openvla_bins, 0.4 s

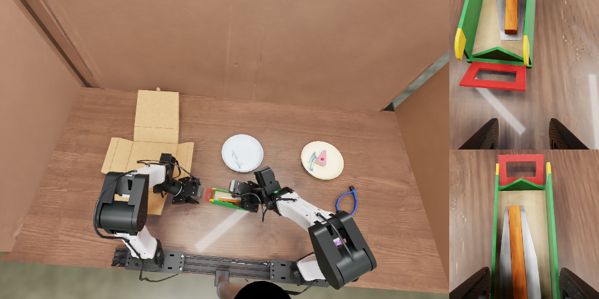R 49 191 890, -63 20 75, 22 -88 42, 48. L -111 194 907, 66 46 59, -14 85 -51, 36. Camera 932, 2 -44 -90

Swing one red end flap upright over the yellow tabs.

128 128 129 128 128 128 85 129 129 135 128 130 134 97
